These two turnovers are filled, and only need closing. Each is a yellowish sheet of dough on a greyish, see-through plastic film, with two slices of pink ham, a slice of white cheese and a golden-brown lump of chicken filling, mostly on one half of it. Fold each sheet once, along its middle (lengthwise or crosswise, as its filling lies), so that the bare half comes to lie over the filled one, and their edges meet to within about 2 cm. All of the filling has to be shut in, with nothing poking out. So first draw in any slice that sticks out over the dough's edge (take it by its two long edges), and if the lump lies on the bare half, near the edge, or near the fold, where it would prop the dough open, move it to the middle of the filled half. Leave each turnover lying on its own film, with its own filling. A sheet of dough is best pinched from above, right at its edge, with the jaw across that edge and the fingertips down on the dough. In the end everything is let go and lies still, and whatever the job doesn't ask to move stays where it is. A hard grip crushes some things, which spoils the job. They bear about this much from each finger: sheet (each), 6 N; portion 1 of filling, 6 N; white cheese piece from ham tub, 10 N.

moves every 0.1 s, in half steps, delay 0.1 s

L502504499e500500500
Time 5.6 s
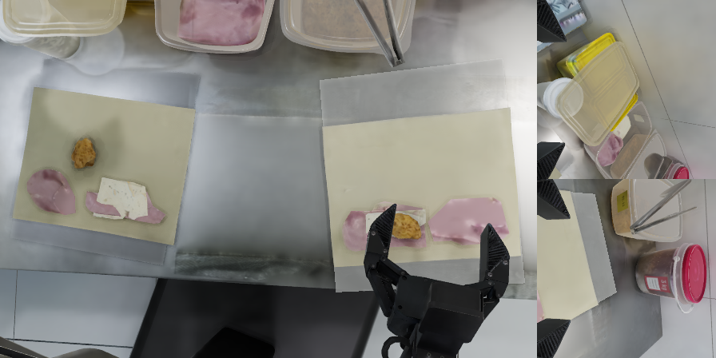C582 R529684253518557580598499478103e495613124 L374654309557558558573495432103e368634196

L507516496495504505500e498500501
L516536491490506509500e494498502
L528548488487510512500e492498502
L532560481484514517500e490496503
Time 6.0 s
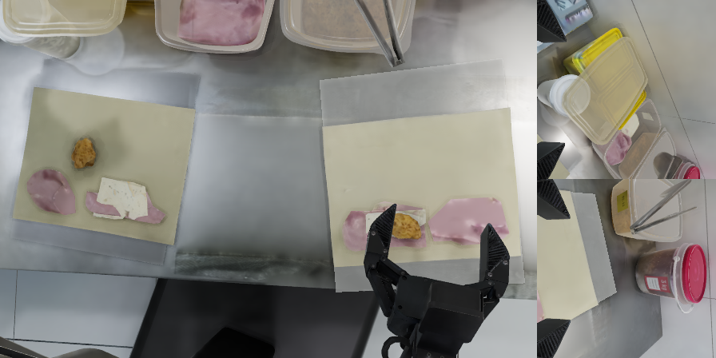C582 R529684253518557580598499478103e495613124 L375660308556564554572496431103e367633196

L538570473482520519500e488496503
L543578466480522524500e488496503
L544582457478524527500e488494503
L547578450480526526500e486494502
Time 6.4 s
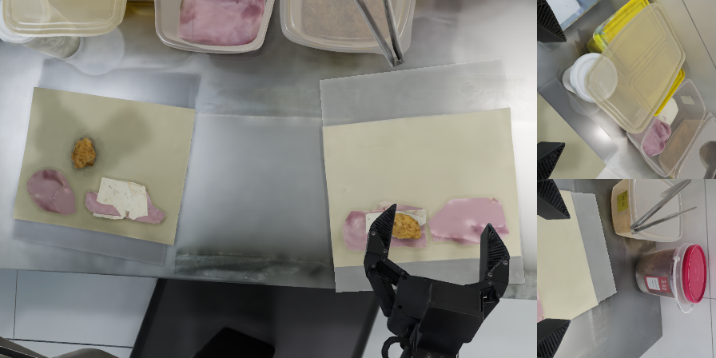C582 R529684253518557580598499478103e495613124 L382675303549579537563497423103e365633196

L545576443481528528500e485492500
L541572437481530530500e485492500
L538566434484530531500e486492502
L536556432485530531500e487492499
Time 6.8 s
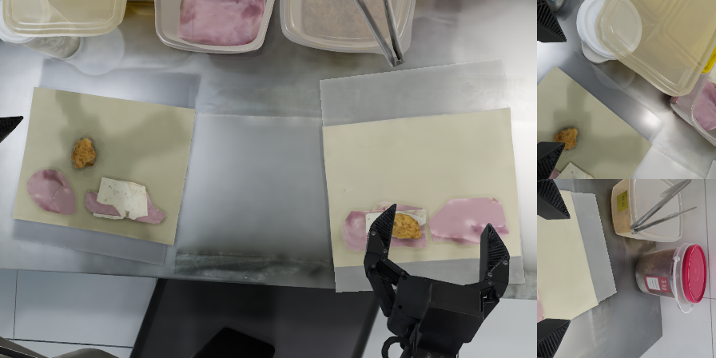C582 R529684253518557580598499478103e495613124 L389690292535592518548499412103e363632197

L535548429487530528500e487492499
L531540432488530526500e487492497
L528532435490530523500e487492497
L523524440493526520500e489490497
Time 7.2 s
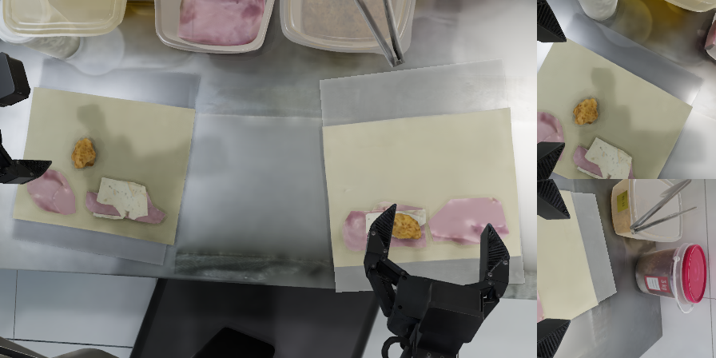C582 R529684253518557580598499478103e495613124 L394700278516599505529500404103e361630196

L519518445495524520500e488490495
L518512452496522516500e491492496
L517508462497518511500e493492496
L509504473498512509500e493494498
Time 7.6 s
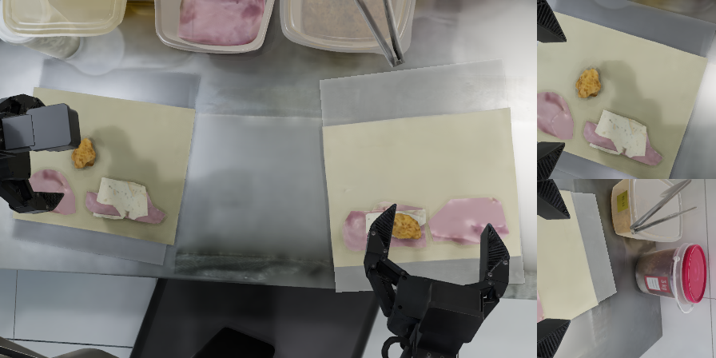C582 R529684253518557580598499478103e495613124 L397703269503600501513500401103e359629195

L506502482499506504500e495496497
L502500491e498496499
hold
hold
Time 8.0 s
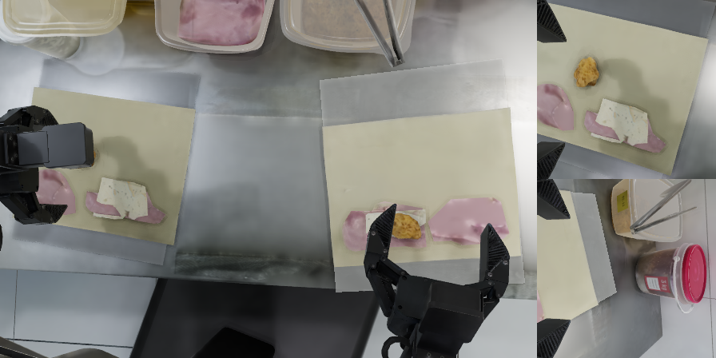C582 R529684253518557580598499478103e495613124 L398704266500600500509500400103e358628195

hold
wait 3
L501502502500502500460
L501504504500502500460
L500506506500500500461
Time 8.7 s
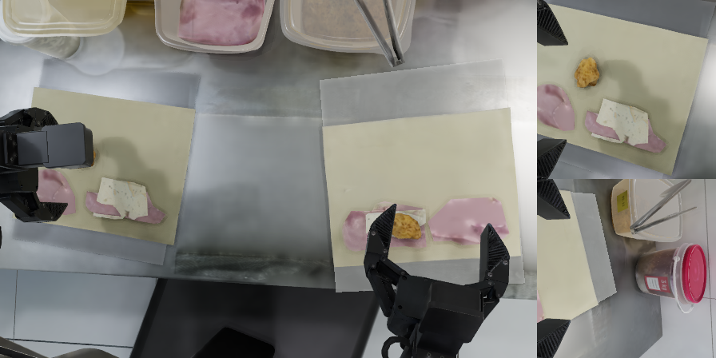C582 R529684253518557580598499478103e495613124 L398704266500600500509500400090e358628195

L500508508500500500478
L500508508500500500492
L500508508
L498508509e490500515
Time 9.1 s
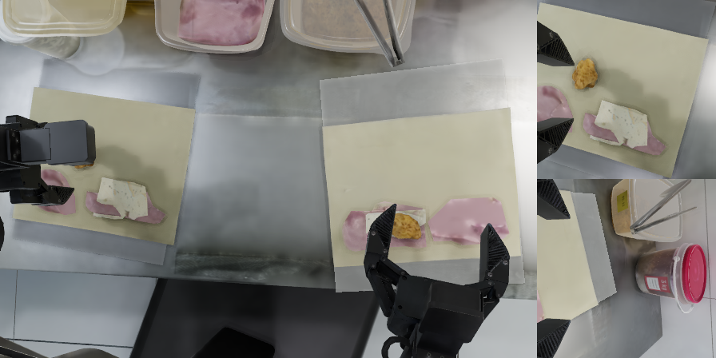C582 R529684253518557580598499478103e495613124 L399705267500600499509499400060e358629196

L498506509e488500518
L498506509
L500508508
L500508508
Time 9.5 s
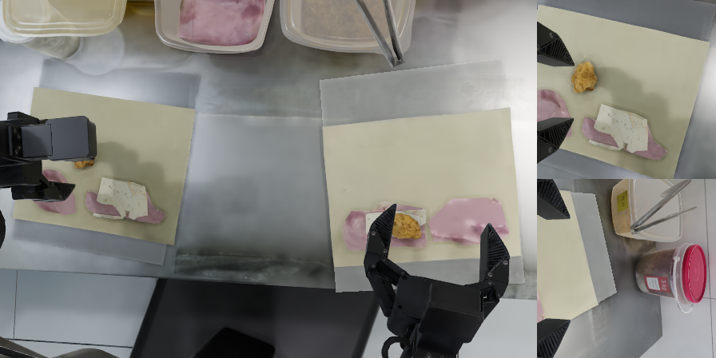C582 R529684253518557580598499478103e495613124 L398706268500600500509500400059e357629199

L500506508
L500506508
L500508508
L500508508e491500513
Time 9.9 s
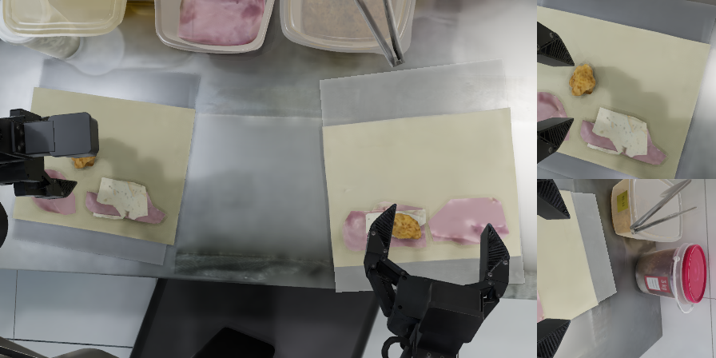C582 R529684253518557580598499478103e495613124 L399707269500600500509499400059e357630200

L500508506e490498515
L498508509
L498506507
L500506506
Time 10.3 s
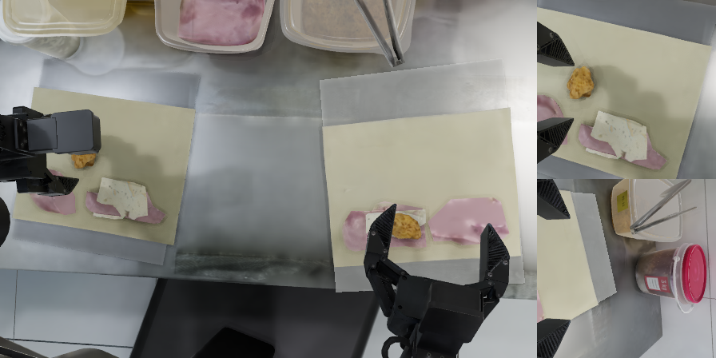C582 R529684253518557580598499478103e495613124 L399708270500600499509499400059e356630202

L500508506
L500508506
L500508506
L500508508
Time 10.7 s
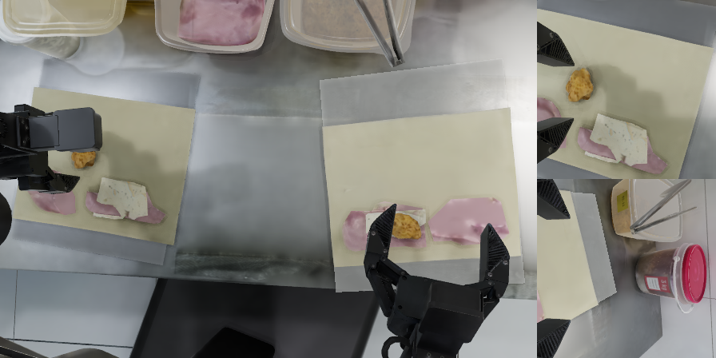C582 R529684253518557580598499478103e495613124 L398710271500600500509500400059e356630203

L500506506e492498510
L500506506e490498511
L500506506
L500508506
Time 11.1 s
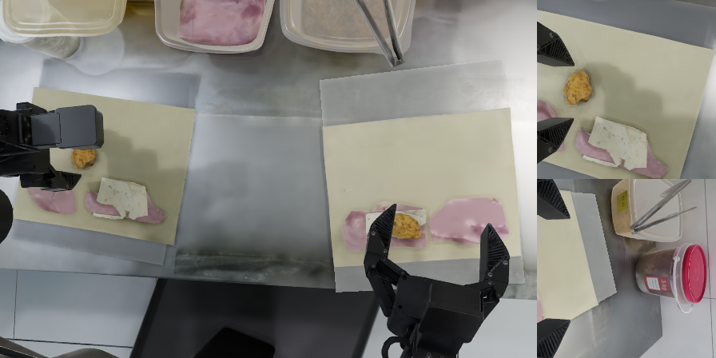C582 R529684253518557580598499478103e495613124 L398711272500600500509500400059e356630204

L499510504
L499508504
L499508504
L501508504
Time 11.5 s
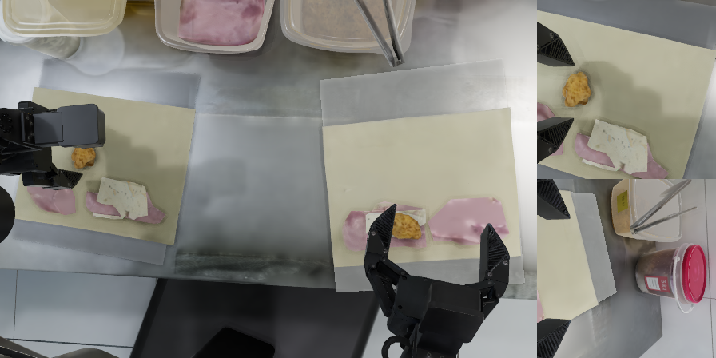C582 R529684253518557580598499478103e495613124 L398712272500600500509500400059e356631205

L501510504
L501510504
L501508502
L501508502
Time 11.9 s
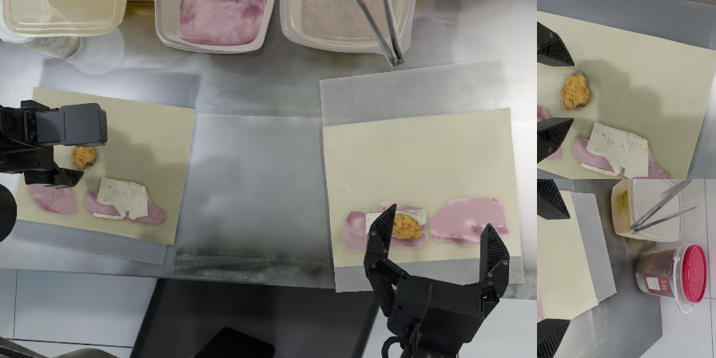C582 R529684253518557580598499478103e495613124 L398714273500600500508500400059e356631205

L502508501
L502510501
L502510501e497500505
L502508501e495500505
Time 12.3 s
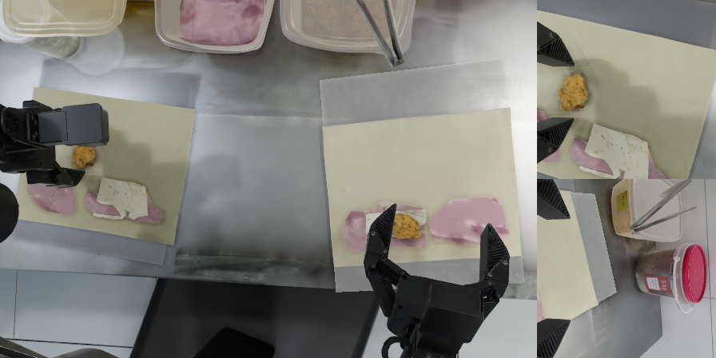C582 R529684253518557580598499478103e495613124 L398715273500600500509500400059e356631206

L499506502
L499508502
L499510502
L501510502
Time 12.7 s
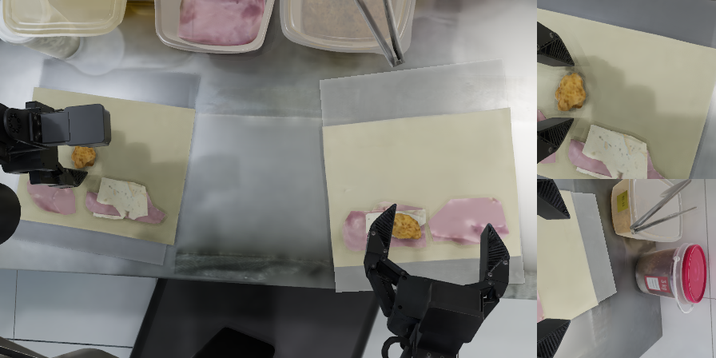C582 R529684253518557580598499478103e495613124 L398716273500600500509500400059e356632206

L501508502
L502508499
L502508499
L502510499
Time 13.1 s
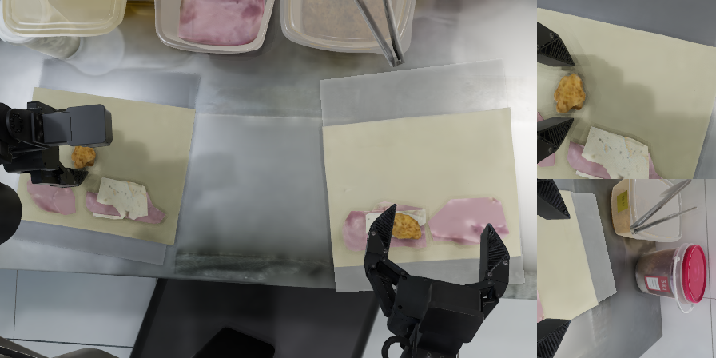C582 R529684253518557580598499478103e495613124 L398718273500600500509500400059e356632206

L502510501
L502508501
L502506499
L502506499
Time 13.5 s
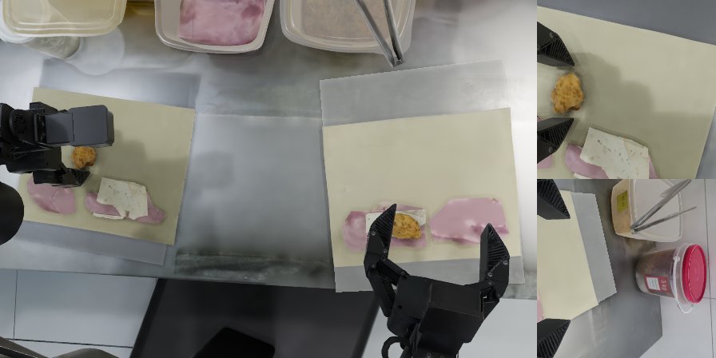C582 R529684253518557580598499478103e495613124 L398719273500600500509500400059e357632206

L502506499
L502506499
L502506499
L502506501
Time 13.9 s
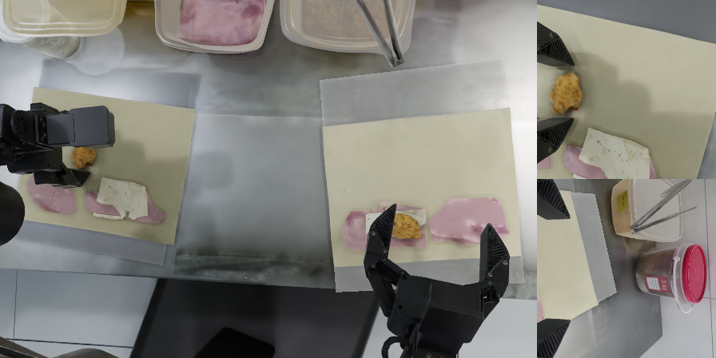C582 R529684253518557580598499478103e495613124 L398720273500600500509500400059e357632206

L500500500
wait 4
L502496501
L504492501
L504492501502502499482
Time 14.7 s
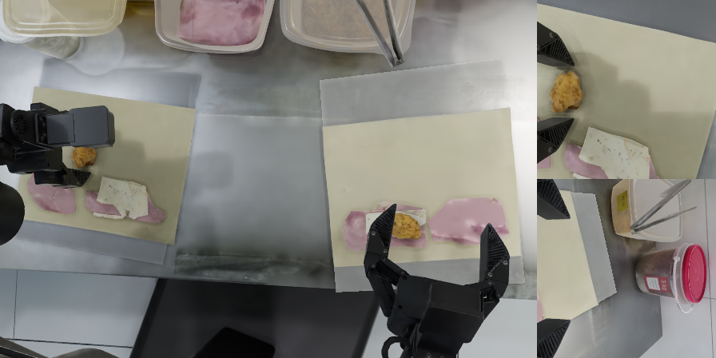C582 R529684253518557580598499478103e495613124 L398719273500600500509500400059e357632206

L502496501502502499482
L500500500500500500486
L501500502500500500494
L501492502
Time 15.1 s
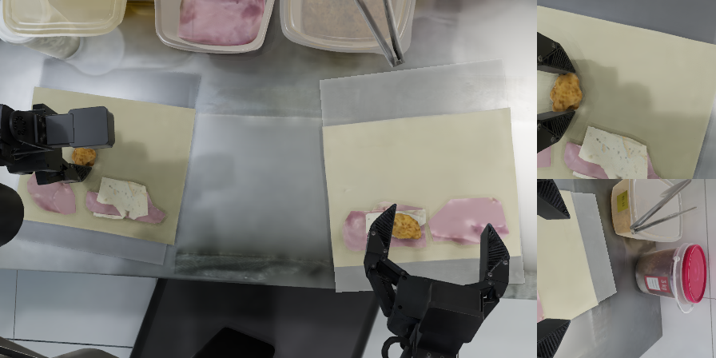C582 R529684253518557580598499478103e495613124 L399719273500600500508500400043e357632206

L498486501
L499470502
L498458501
L499472504
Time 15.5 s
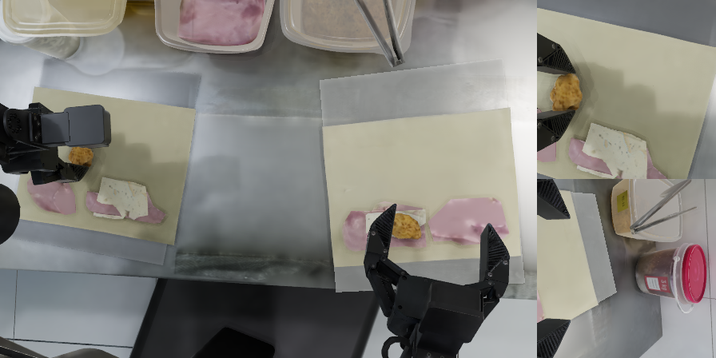C582 R529684253518557580598499478103e495613124 L399715273501600500508500400042e356631206

L499492502
hold
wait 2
L501498489500504500500
L506498478500510500500
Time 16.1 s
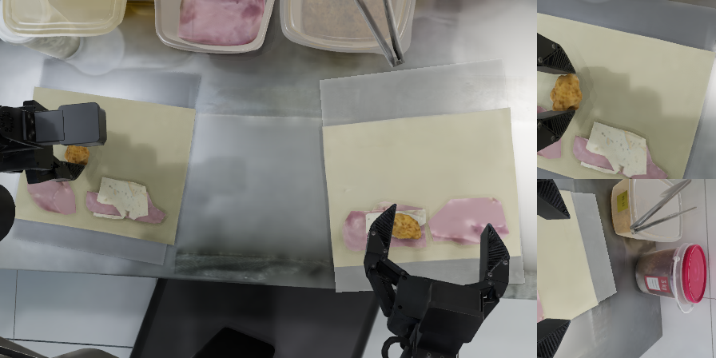C582 R529684253518557580598499478103e495613124 L399712273501600500508500400041e355630206

L509500471500512500500
L508500469500512500500
L508498469500512500500
L509498471500512500500
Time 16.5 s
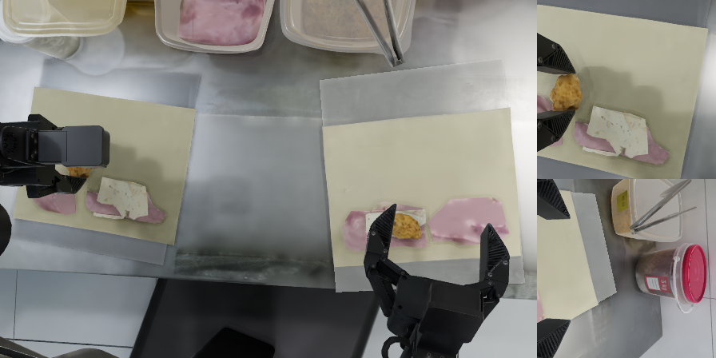C582 R529684253518557580598499478103e495613124 L400712268501600500500500400041e353628204

L509500471500512500500
L509502471500514500500
L508502469498514501500
L508500469498514501500
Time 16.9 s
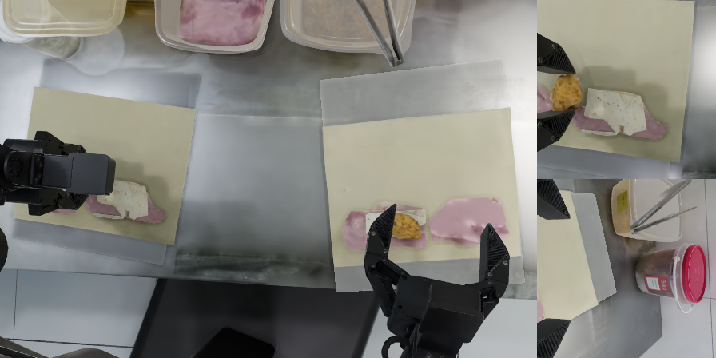C582 R529684253518557580598499478103e495613124 L402712262501600500491500400041e351625201

L511500470500514500500
L507500480500510500500
L505512486
L502520491
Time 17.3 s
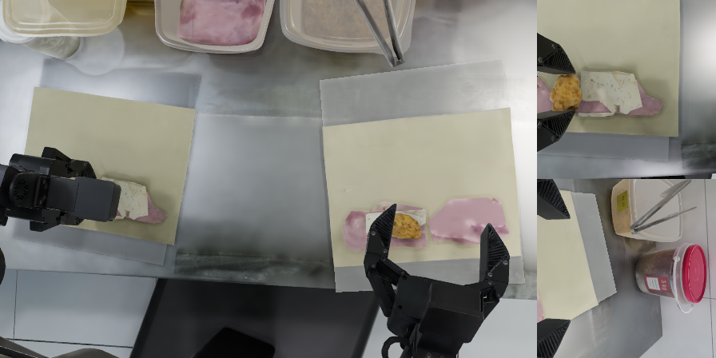C582 R529684253518557580598499478103e495613124 L403712258500600500484500401041e349623200

L503524489
L504518491
L505514495
L504512499
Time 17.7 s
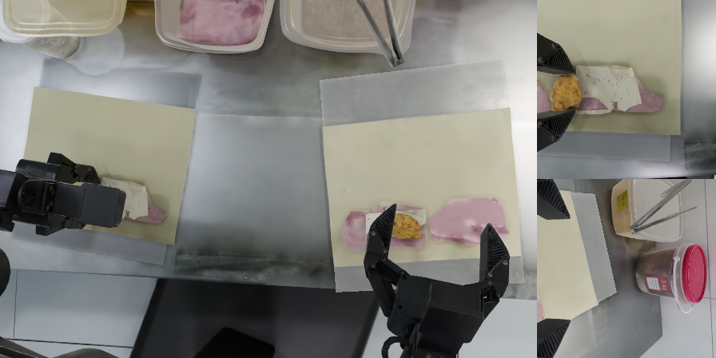C582 R529684253518557580598499478103e495613124 L403716256500600500483500401041e349623200

L504508499500502500517
L502504499500502500517
L502502499500500500513
L500502500502500499505
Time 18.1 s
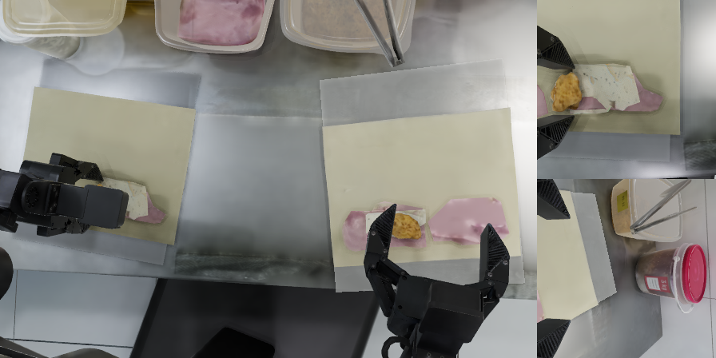C582 R529684253518557580598499478103e495613124 L404717256500600500482500402055e350624200

hold
hold
hold
hold
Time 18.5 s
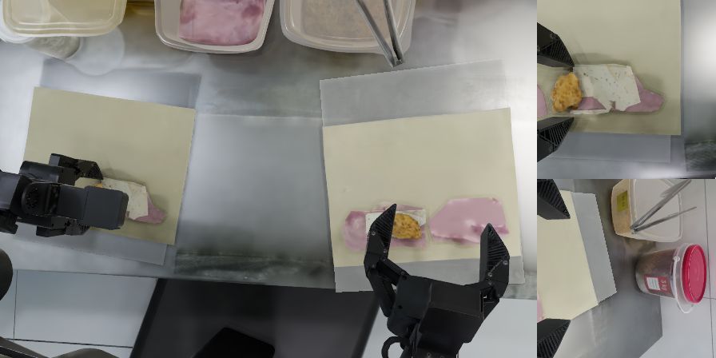C582 R529684253518557580598499478103e495613124 L404717256500600500482500402058e350623200

L500476500
L500452500
L501450502500500500467
L501462502500500500467
L499480502500500500475
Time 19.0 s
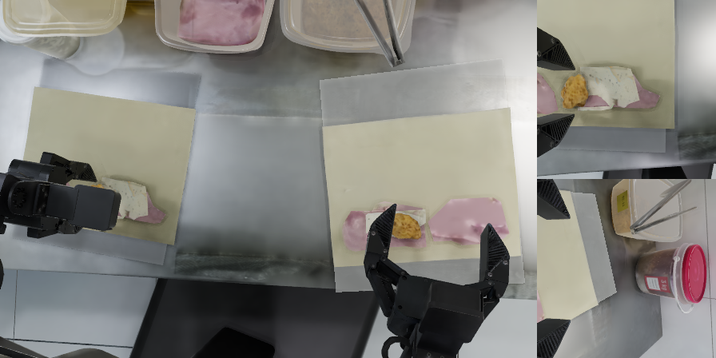C582 R529684253518557580598499478103e495613124 L404710256500600500482500402042e348622199

L498494501500500500490
hold
hold
hold
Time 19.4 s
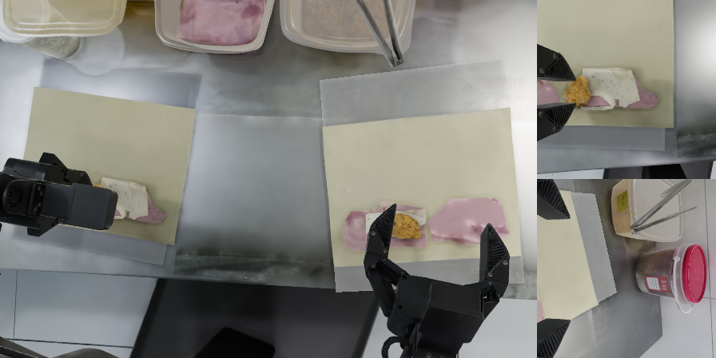C582 R529684253518557580598499478103e495613124 L404708256500600500482500402025e348622200

hold
L502504524504500501500e508512506
L511516580510500499500e527538524
L522526643518498499500e552566548
L529520680524496498500e568578567
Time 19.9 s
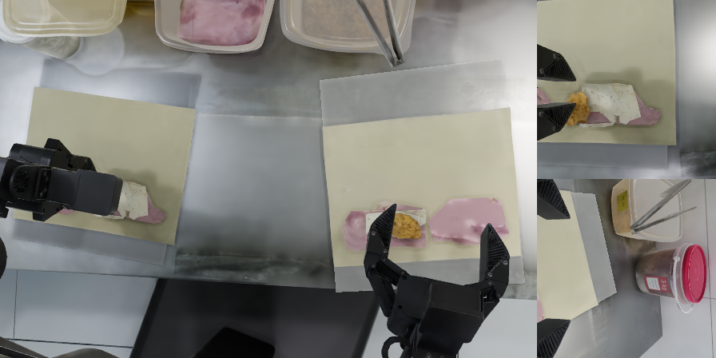C582 R529684253518557580598499478103e495613124 L405711265500600504482504402025e351626203

L536506673521496494500e569568571
L527498625513496494500e551544553
L514496560505498497500e526520526
L507498517
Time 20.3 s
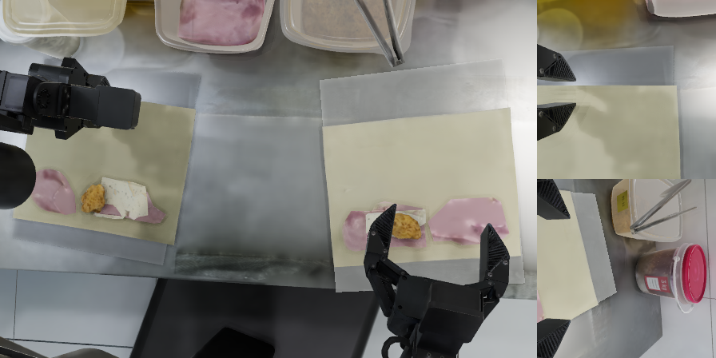C582 R529684253518557580598499478103e495613124 L410712293502599515483515403025e361637213

hold
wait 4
L498512499
L496524499
L496518499
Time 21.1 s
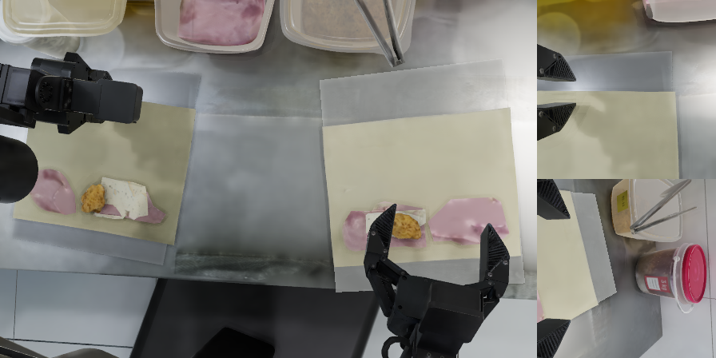C582 R529684253518557580598499478103e495613124 L410714294503599515483515403025e363638214

L496516499
L498518501
L498512501500500500485
L500504500500500500485
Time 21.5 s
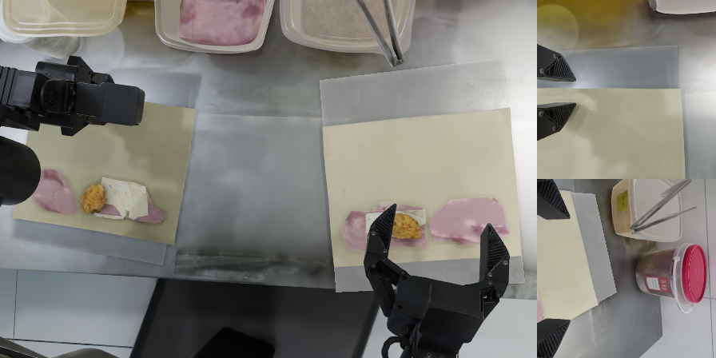C582 R529684253518557580598499478103e495613124 L409717294503599515484515403023e363638214

L502500501502500499489
L501498502
L499484498
L499470496
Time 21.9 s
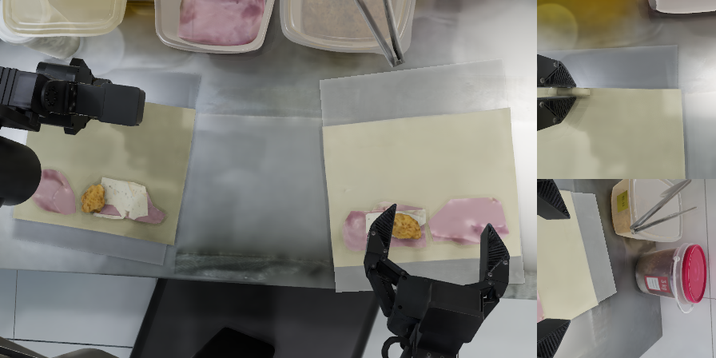C582 R529684253518557580598499478103e495613124 L410717294503599515484516403010e363637214

L497450482
L492436471
L494460479
L496488493
